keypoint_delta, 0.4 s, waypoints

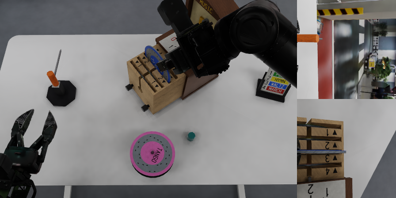R 41 636 421, -30 85 43, 82 0 57, 4. L -303 688 294, 10 15 98, 99 1 -10, 45. Camera 858, -1 90 44, 100 1 0

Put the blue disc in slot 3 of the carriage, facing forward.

R499521497504499503496499498 L500500500495500500504500500
